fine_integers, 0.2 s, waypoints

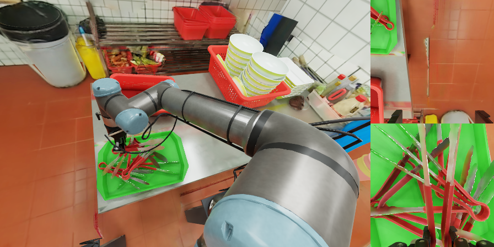R 377 76 134, -23 5 -97, -95 23 23, 23. L 373 362 435, 47 0 -88, -1 100 -1, 87. Camera 82 0 776, 47 -31 -83, -32 -93 17
37710,7648,13439,18424,-23385,-2683,2325,37339,36223,43471,-190,26479,-40,8736

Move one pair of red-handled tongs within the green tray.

37821,7683,13859,18452,-23419,-2694,12,37340,36223,43471,-190,26479,-40,8740
